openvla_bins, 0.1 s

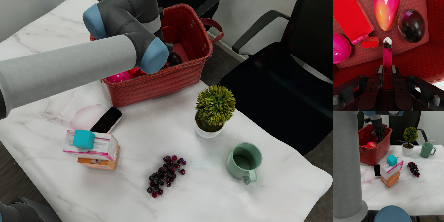R -34 -147 910, 12 57 82, 99 -10 -7, 13. Camera 896, 0 -45 -89

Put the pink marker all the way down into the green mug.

130 120 109 129 126 125 1
